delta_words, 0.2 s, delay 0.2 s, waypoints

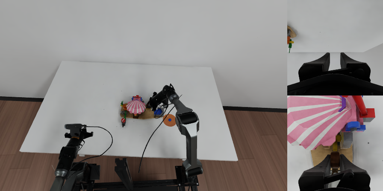R 63 962 583, -50 87 6, 9 -1 100, 16. L -333 878 374, -7 59 80, -100 -2 -7, 20. Camera 1053, 2 82 57, 100 -3 0

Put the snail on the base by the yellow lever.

R down 4 tipaway 0 close 3 L right 0 tipaway 0 open 1
